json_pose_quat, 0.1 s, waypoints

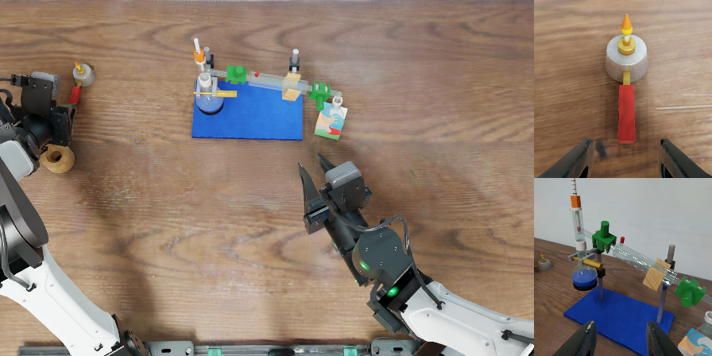R 290 -43 207, 90 44 -6, 44 -90 1, 31. L 476 429 45, 78 -14 -61, -19 -98 -2, 40. Camera 31 33 906, 32 -1 -95, -1 -100 1
{"right": {"position": [0.290, -0.043, 0.207], "rotation": [0.154, -0.707, -0.167, -0.669], "gripper": 0.031}, "left": {"position": [0.476, 0.429, 0.045], "rotation": [0.034, 0.894, -0.088, 0.437], "gripper": 0.040}}

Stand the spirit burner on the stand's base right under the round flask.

{"right": {"position": [0.290, -0.043, 0.208], "rotation": [0.156, -0.706, -0.166, -0.671], "gripper": 0.030}, "left": {"position": [0.479, 0.426, 0.041], "rotation": [0.037, 0.897, -0.089, 0.432]}}
